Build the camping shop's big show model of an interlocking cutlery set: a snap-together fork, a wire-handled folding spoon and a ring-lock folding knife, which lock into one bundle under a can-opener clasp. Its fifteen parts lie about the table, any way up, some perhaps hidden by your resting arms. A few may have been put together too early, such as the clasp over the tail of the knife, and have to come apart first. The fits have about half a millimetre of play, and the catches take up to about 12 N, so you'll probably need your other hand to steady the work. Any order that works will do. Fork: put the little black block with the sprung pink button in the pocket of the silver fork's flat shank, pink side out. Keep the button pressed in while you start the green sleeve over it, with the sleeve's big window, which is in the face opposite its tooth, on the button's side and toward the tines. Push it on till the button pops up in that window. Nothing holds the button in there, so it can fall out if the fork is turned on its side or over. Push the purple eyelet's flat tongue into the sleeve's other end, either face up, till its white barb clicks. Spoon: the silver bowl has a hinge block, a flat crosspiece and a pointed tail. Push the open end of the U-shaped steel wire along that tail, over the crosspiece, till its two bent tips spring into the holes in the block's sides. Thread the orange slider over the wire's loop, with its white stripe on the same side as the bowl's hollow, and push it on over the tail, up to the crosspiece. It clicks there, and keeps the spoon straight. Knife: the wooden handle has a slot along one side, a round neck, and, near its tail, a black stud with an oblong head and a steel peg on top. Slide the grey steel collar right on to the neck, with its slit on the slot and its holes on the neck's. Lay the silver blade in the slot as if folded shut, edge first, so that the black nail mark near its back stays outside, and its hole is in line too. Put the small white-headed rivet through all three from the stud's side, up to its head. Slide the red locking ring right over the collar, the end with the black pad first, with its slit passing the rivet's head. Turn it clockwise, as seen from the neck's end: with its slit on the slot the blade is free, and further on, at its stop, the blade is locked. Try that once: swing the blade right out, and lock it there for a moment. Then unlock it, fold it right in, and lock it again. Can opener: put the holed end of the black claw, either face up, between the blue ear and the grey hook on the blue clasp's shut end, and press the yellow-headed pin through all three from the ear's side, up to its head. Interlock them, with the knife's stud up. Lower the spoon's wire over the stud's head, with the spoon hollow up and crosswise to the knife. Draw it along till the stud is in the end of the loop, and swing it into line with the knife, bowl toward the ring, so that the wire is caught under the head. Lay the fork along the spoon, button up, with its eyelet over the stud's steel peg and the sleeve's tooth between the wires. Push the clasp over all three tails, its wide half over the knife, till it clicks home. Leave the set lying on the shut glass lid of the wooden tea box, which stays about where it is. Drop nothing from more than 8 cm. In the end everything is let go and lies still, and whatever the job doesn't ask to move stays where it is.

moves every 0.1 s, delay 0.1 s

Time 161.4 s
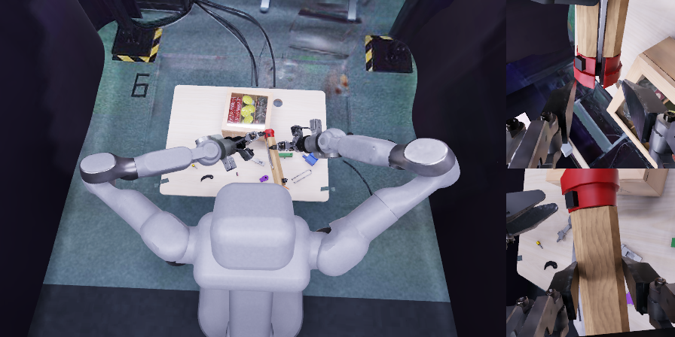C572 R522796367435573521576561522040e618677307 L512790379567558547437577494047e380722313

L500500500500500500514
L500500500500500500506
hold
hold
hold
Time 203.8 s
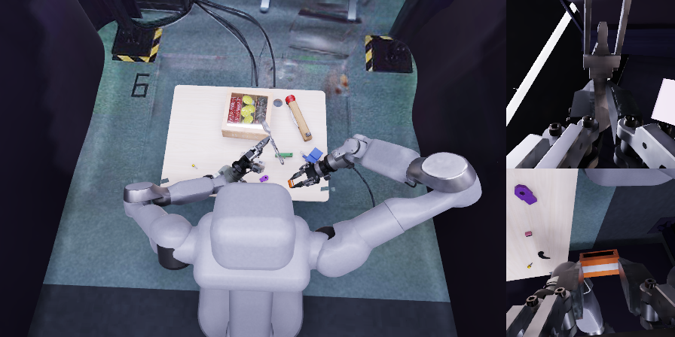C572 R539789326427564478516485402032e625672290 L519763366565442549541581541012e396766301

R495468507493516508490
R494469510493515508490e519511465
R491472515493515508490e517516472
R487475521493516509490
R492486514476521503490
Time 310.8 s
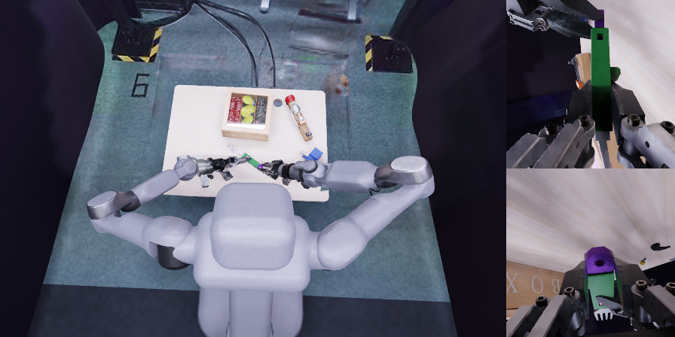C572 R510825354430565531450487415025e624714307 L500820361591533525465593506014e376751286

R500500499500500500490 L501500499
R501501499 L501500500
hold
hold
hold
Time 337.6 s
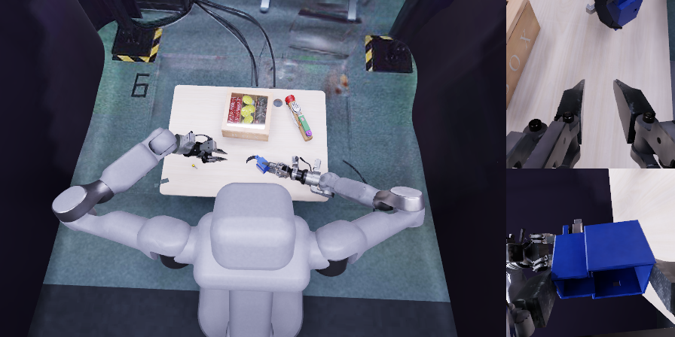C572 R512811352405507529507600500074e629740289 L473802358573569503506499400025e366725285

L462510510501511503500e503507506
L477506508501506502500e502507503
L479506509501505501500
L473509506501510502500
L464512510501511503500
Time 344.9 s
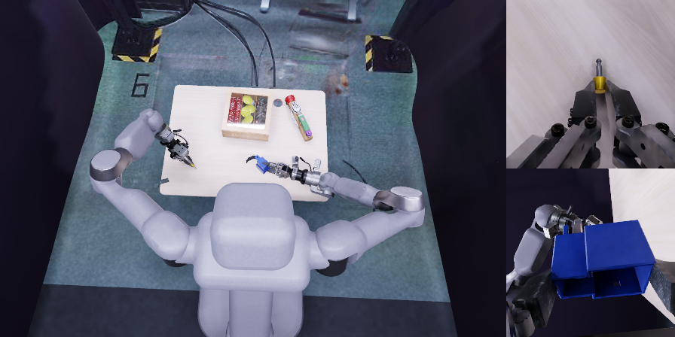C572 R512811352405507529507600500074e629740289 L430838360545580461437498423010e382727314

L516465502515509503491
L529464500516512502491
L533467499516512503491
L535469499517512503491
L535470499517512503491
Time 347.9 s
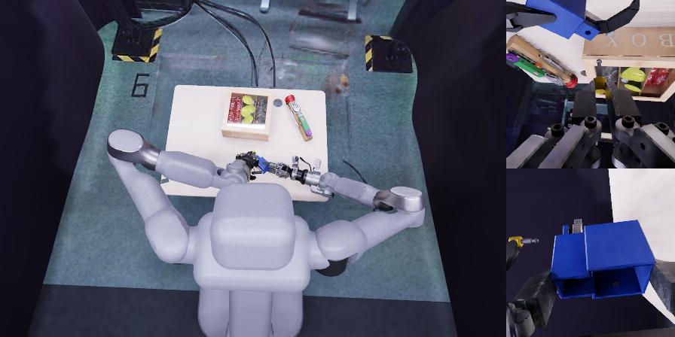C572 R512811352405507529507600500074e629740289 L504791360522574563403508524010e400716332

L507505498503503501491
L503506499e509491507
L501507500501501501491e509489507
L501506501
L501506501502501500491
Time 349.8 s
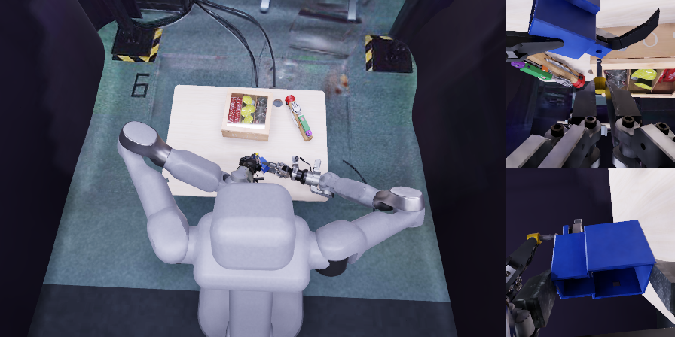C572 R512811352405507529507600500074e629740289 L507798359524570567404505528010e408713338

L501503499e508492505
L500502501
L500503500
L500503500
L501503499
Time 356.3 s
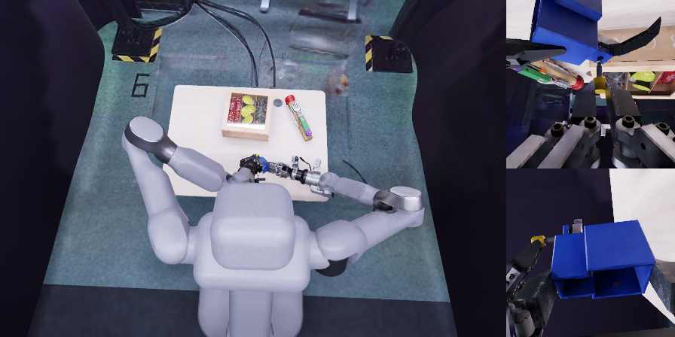C572 R512811352405506529506600500074e629740289 L507799359522571567404504528010e413709340

L500504500
L500504501497500497490
L499504501495501492490
L497503502495500492490
R499498500 L496504500496500493490
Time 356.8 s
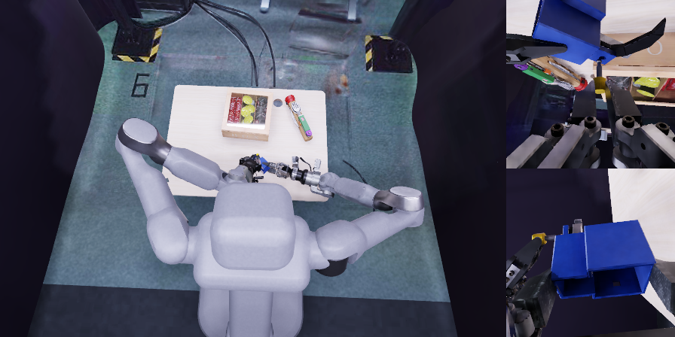C572 R512811352405507529507600499074e629740289 L507800359528572564405512528010e408708338

R499498500 L499503499498500496490
R499498500 L498504499
R499498500 L500504498501500503490e506508504
R499498500 L500504497502500506490e514509509
R499498500 L502505497503500509490
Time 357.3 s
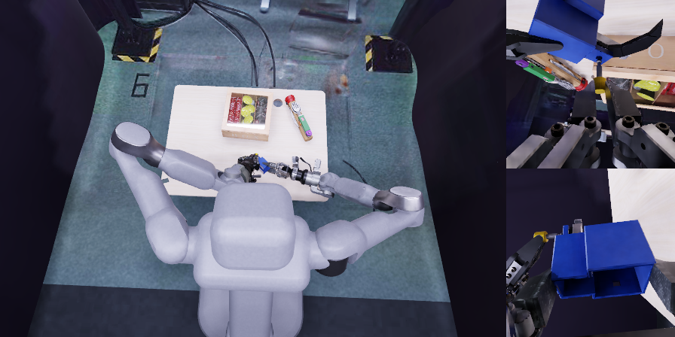C572 R512811352405507529507600499074e629740289 L507800360529572564405514528010e405710336

R500498501 L502505498505500510490
R500498501 L501505498503500506490
R499498501 L500505498
R499497500 L499505498
R499497500 L499505498
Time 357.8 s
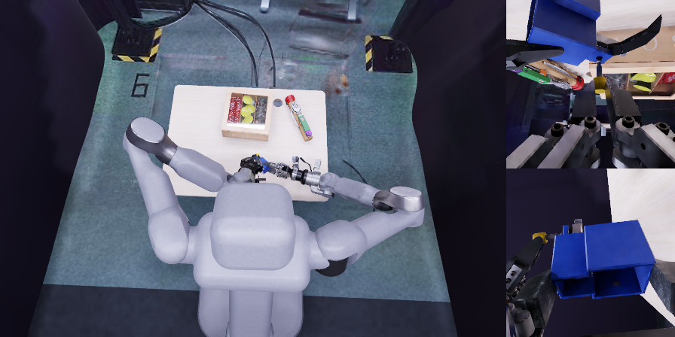C572 R512812352405507529507600499074e629740289 L508800359522570568404504528010e413711340

R499497500 L498504498
R498497500 L498504498
R498497500 L498505498
R499498500 L498505498
R499498500 L498505498
R498497500 L498504498
R498497500 L498502498
R499498500 L498500498
R499498501 L498498498
R499498501 L498496499
L499498499
hold
R501503500
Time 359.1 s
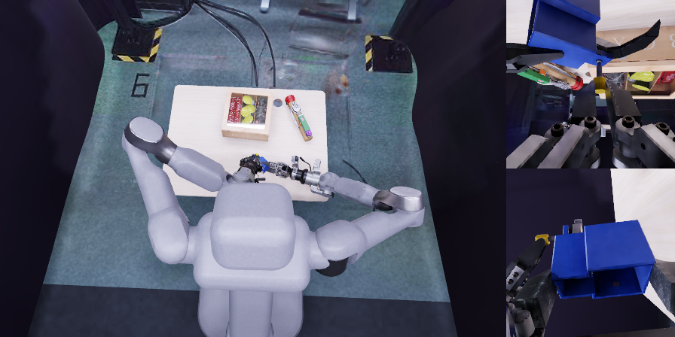C572 R511810352405506529506600500074e629740289 L507799359522571567404503528010e413710340

R501503500
R501503500
R501503500
R500502499
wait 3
L501500500
hold
L501501501
hold
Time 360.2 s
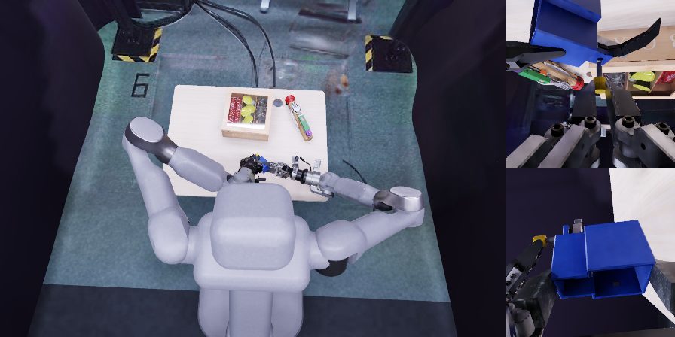C572 R512811352405506529506600500074e629740289 L507799359522571567404503528010e413709340

L500501501
L500502500e502495501
L500502500e502495501
L499502501
L499503501
L498503501
L498502500
L498502500
L498502501
L498502501
L498502500
L498502500
L498502500
L498502500
L498502500
L498501500
L499501500
L499501500
L498501500
L498501500
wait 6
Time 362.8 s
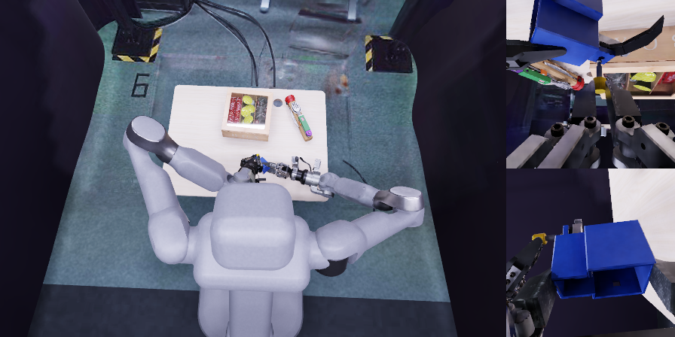C572 R512811352405506529507600500074e629740289 L508799359522571567404503528010e414709341

L499500500500500499490
L499499499
hold
L499500499
L500499499
R501503500 L500498499
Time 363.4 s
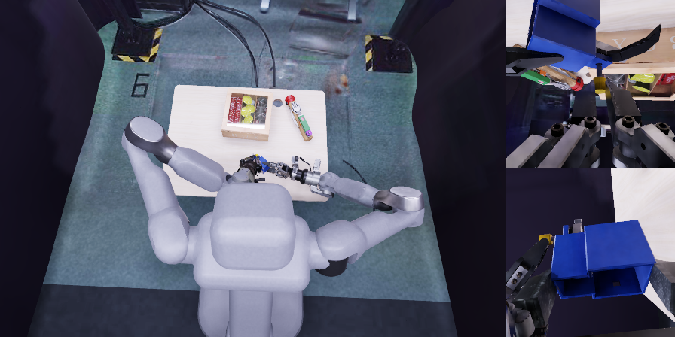C572 R511810352405505529506600500074e629740289 L507800359522571567404504528010e413709340

R501503500
R501503500 L500499499
R501503500
R501503501 L501499500
R502502501 L502500500
R501502501 L502500500
R501501501 L502499500
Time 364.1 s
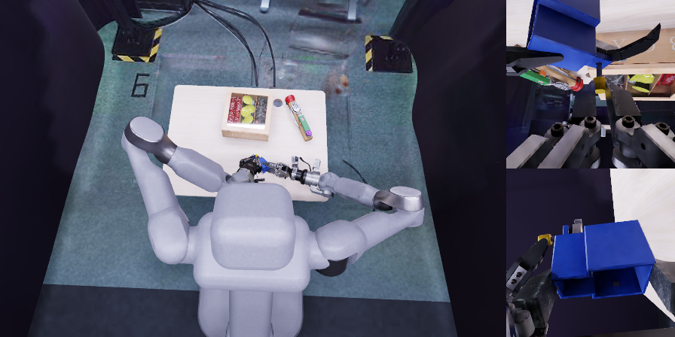C572 R511811352404506529506600500074e629740289 L507800359522571567404504528010e413709340

L502499500e503496501
L502499500
L502498500
L502498500
L502498500
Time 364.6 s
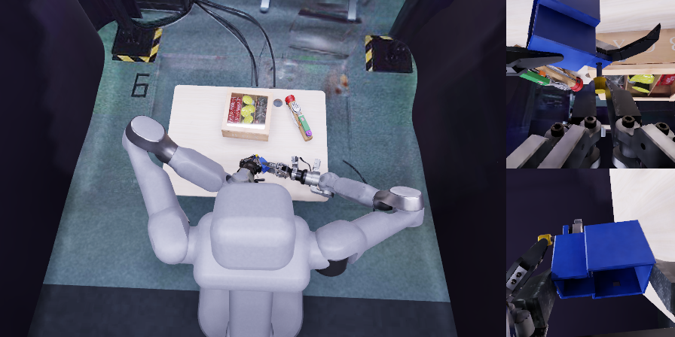C572 R511811352405506529506600500074e629740289 L507800359522571567404504528010e412708340

L502498500
L502499500
L502499500
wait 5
L501499501498500497491
L501499501497501495491
L500499502496501493491
L500500501495500492491
L500500501496500494491
R499499499 L500501500498500497491
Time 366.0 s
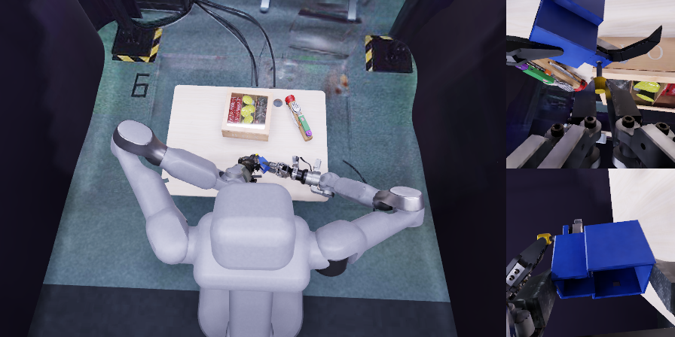C572 R512811353405506530507600500074e629740289 L507800360530572562405515528010e405708336

hold
L501501500e495507497
L501502500502500503491e504508503
L501502499503500505491
L502502499504500507491
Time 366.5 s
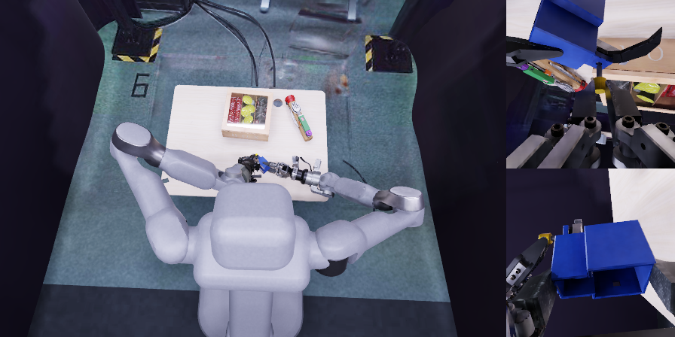C572 R512811353405506530507600500074e629740289 L507801359529572563405514528010e405710336

L502501499505500507491
L501502499503500505491
L501502500502500503490
hold
hold
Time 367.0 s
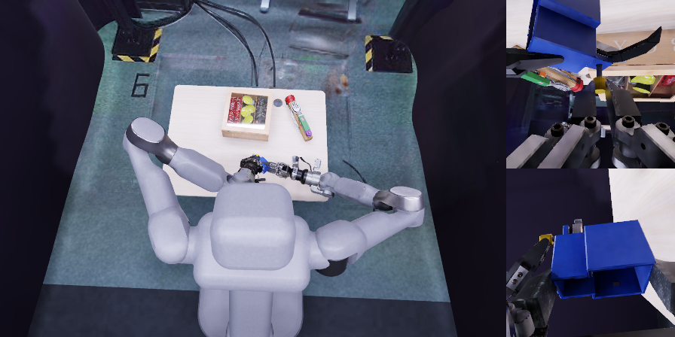C572 R512811353405506529507600500074e629740289 L507801359522571567404504527010e413711340

hold
hold
L499500500499501499491
L499498500499501498490
R498499499 L497497500496500493490
L497498501494500489490
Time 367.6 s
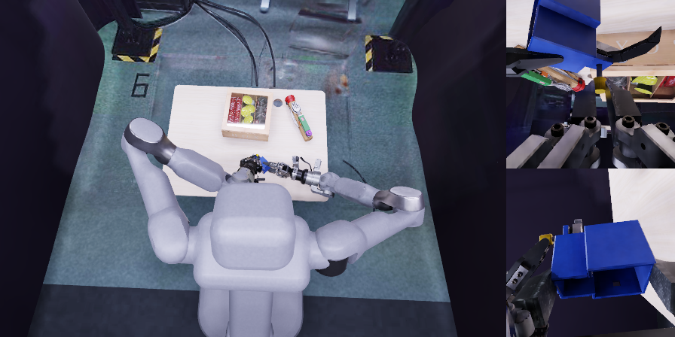C572 R512811353405506529507600500074e629740289 L507801359526571565405509528010e408711337

L496498501493500487490
L497498501493500487490
L497499501494500488490
L498499501495500489490
L498500501497500494490
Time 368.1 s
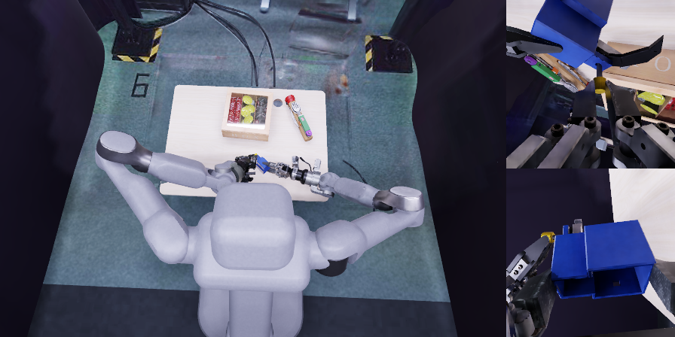C572 R512811352405506529506600500074e629740289 L506801360541572557409531527010e393711328

L499501501
hold
L500502500
hold
hold
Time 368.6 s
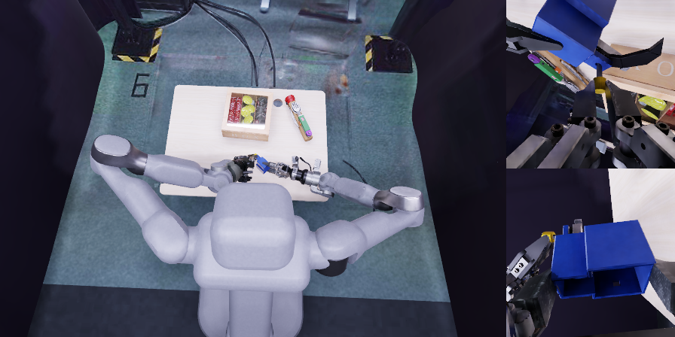C572 R512811352405506529507600500074e629740289 L506801360543571556410534526010e391712326

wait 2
L500500500501500503490
L501500499503500506490
L501500499505500509490
L501500499505500510490
L501500499505500509490
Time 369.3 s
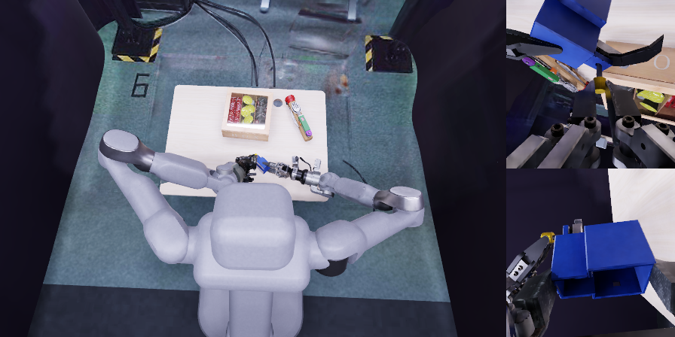C572 R512811353405507529507600500074e629740289 L506801360536572559407524527010e396711330

L501500499505500509490
L501501499505500509490
L501501499505500509490
L500502500503499507490e519504510
L500502500502500504490e512503506
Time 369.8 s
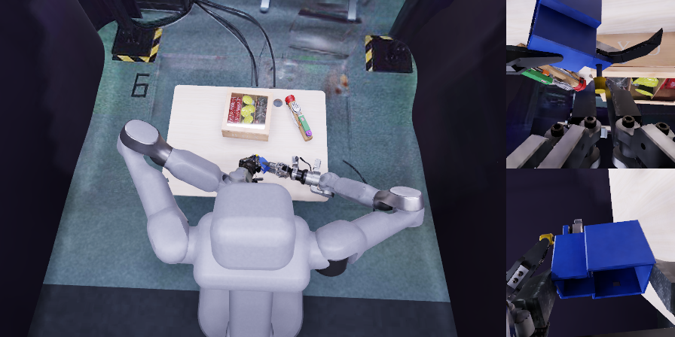C572 R512811352405506529507600500074e629740289 L507801359524570567404506529010e410711338

hold
hold
hold
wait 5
L498499500498499499490
L498497500497500497490
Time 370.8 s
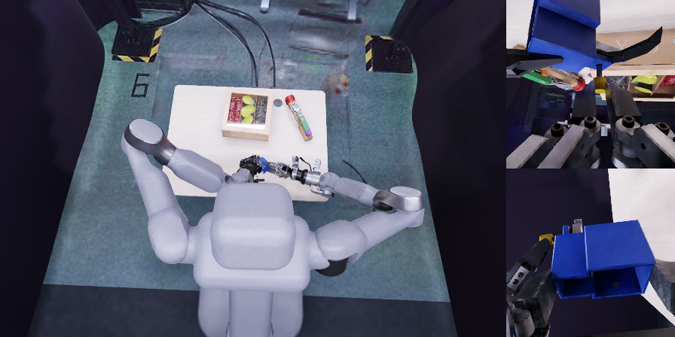C572 R512811352405506529507600500074e629740289 L507801359524571567404506528010e409712338

L497496500496500493490
R502504501 L497495501495500489491
R503505501 L497496501494500489491
R503505501 L498497502495500490490
R504505501 L498499502498499495490
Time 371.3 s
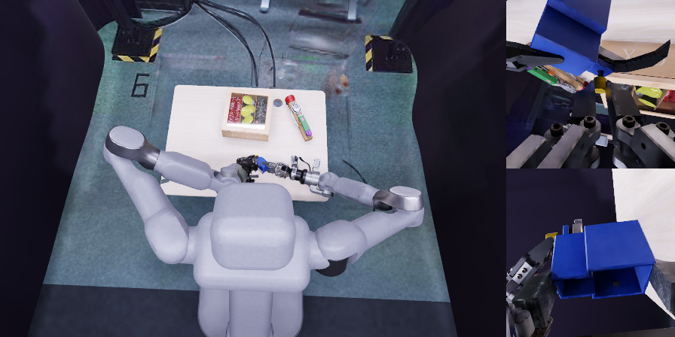C572 R511810352404505529505600500074e629740289 L506801359535572560407521528011e399711332

R504505501 L498500502
R504505501 L499500502501499502490
R504504501 L499500502502500503490
R504504501 L500500502504500507490
R503504501 L500500501506499510490
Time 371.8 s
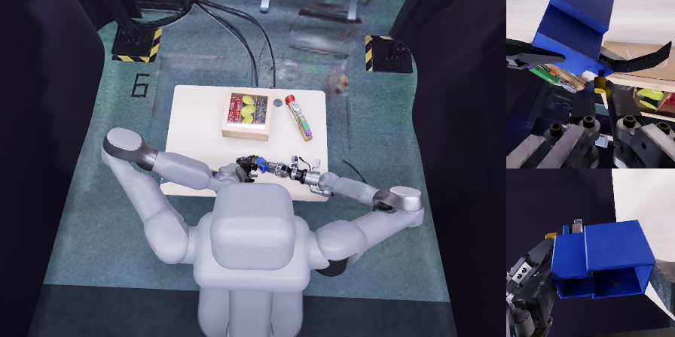C572 R511810352404505529505600500074e629740289 L507801359533572561406519528011e400712333

R503504501 L500500501506499511490e530505519
R503503501 L501500501506499510490e531504517
R503503500 L501501501503499506490
R503503500
R501503500
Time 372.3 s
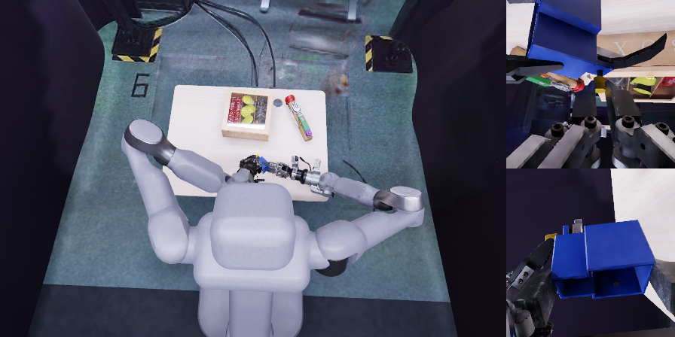C572 R511810352404506529506600500074e629740289 L507801359523571567404504528010e412713339

R501502500
R501502500
R501502500
R501502500
R501502500
R501502500
R501502500
R501502500
R501502500
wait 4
R501500501 L500503500
R500498501 L501506500500499499491
R500498501 L501508499
R499497500 L500508499
R498495500 L499506499
R498494500 L499504499
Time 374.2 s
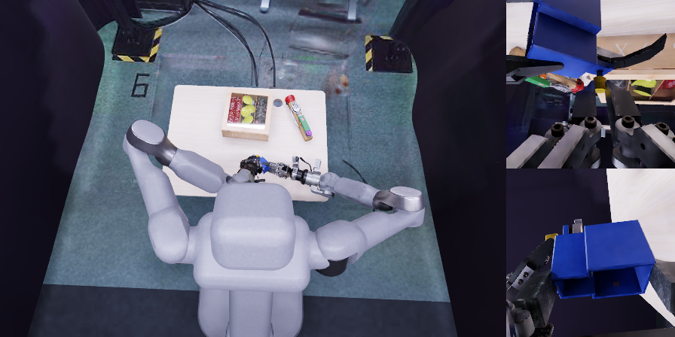C572 R512812353405507530507600499074e629740289 L508803359523570567404505527010e412714340

R496490501 L498505497
R495488502501499502490 L498507497
R495487502502499503490 L498507496
R495487502502499503490 L498507496
R494487502501499503490 L497506496
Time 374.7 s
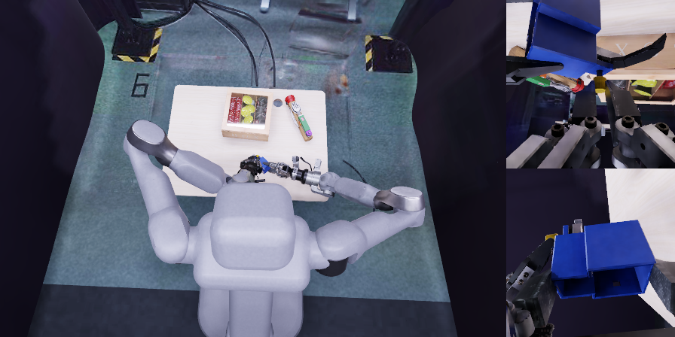C572 R512812353405508530508600499074e629739289 L508803359523570568404506527010e412715340

R495489501 L498505497
R496491500 L498504497
R497493499501500502490 L499503498
R497494499 L499502498
R498494499 L499501499
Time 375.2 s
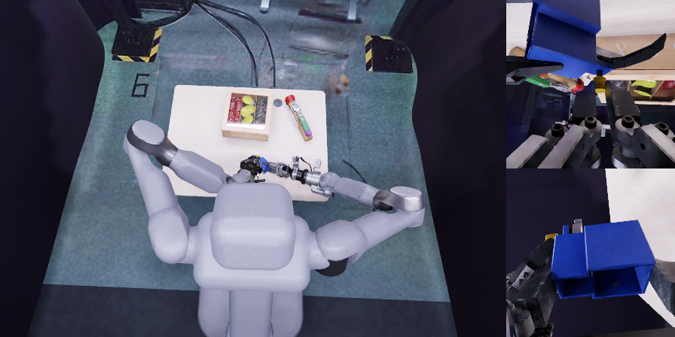C572 R512812353405508530508600499074e629740289 L508803359523570567404505527010e412714340

R498495499 L499500499
R498495500
R498496500
R498496500
R498496499
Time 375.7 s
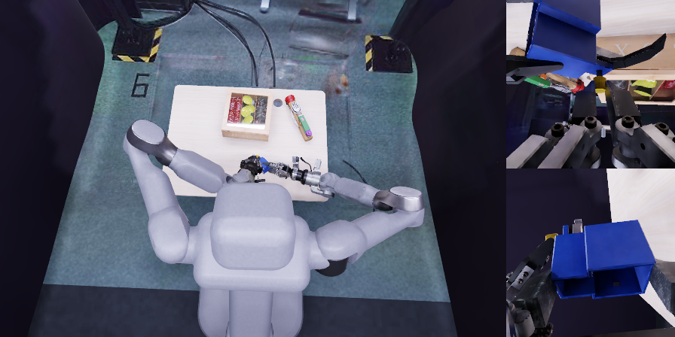C572 R512812352405507530507600500074e629740289 L507803359523571567404505527010e413714340

R498496499
R498496500
R498496500
R498496500
R498496500
R497493501 L500502499
R497490502 L501502499
R497491502 L501504499
R497491502 L501505499
R495487503501499503490 L500507497
R493483504502499504490 L499508496499501501491
R492479505503499504490 L498510495
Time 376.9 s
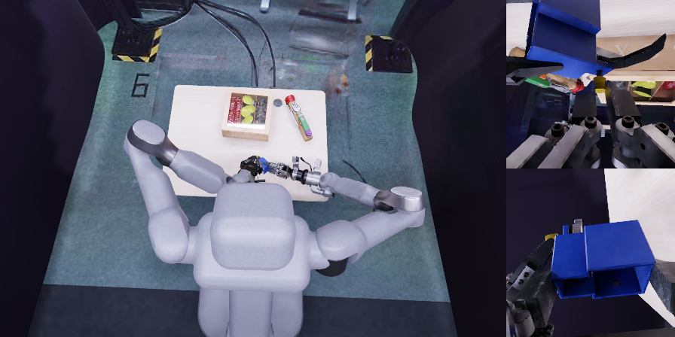C572 R512812352405508529508600499074e629739289 L508804359523570568404506527010e413715340

R491478506503499505490 L497510494498500502491
R491478505503499505490 L497510494
R491478505503499505490 L498510494
R493481504502500504490 L499507496
R494483503501500504490 L499505497498501501491
